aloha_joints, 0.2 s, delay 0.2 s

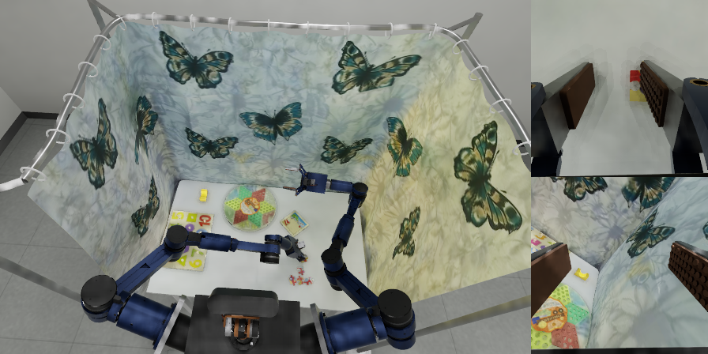R joints 159 -114 -57 24 108 -143, 586 -105 325, 11 99 -1, 75 -7 66, 75. L joints 6 111 -52 -72 43 -25, 369 -217 27, 18 -47 -87, -94 -35 -1, 38. Camera -146 -44 1390, 57 2 -82, 6 -100 2
[0.113, 1.932, -0.900, -1.251, 0.745, -0.432, 0.51, 2.775, -1.991, -1.000, 0.418, 1.885, -2.493, 0.99]

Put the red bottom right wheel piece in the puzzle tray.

[0.116, 1.941, -0.939, -1.233, 0.748, -0.428, 0.51, 2.774, -1.997, -1.003, 0.418, 1.885, -2.491, 1.00]
